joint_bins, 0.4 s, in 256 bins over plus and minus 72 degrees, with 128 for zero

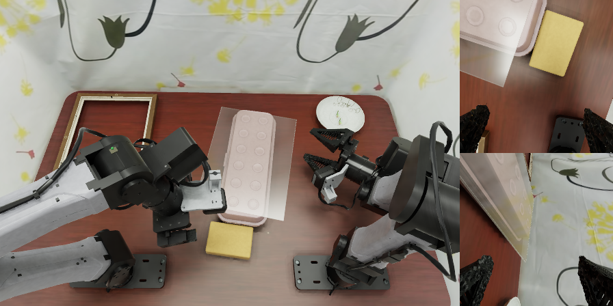R joints -27 87 11 45 -77 -113, 270 -192 100, 62 78 -13, 19 2 98, 88. L joints -53 55 47 -68 8 27, 87 84 129, 4 -27 -96, -99 -14 0, 94. Camera -119 3 732, 50 0 -86, 1 -100 1

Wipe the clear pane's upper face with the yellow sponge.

129 154 125 160 129 131 243 112 127 109 146 125 118 255
